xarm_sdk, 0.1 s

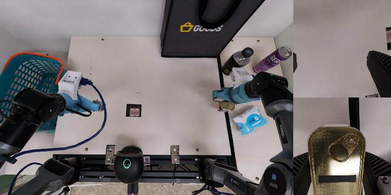R 276 -360 219, 10 -1 -100, -9 -100 0, 57. L 244 205 281, 27 -4 -96, -17 -98 0, 96. Camera 107 -24 835, 28 0 -96, 1 -100 0
right.set_servo_cartesian([276.3, -359.7, 219.0, -179.9, -5.6, -5.1])
right.set_gripper_position(499)
left.set_servo_cartesian([244.1, 204.9, 280.6, -179.7, -15.7, -10.1])
left.set_gripper_position(842)

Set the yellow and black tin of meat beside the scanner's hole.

right.set_servo_cartesian([278.2, -350.9, 248.8, -179.7, -8.5, -5.6])
right.set_gripper_position(145)
left.set_servo_cartesian([244.2, 204.9, 280.7, -179.7, -15.7, -10.1])
left.set_gripper_position(850)
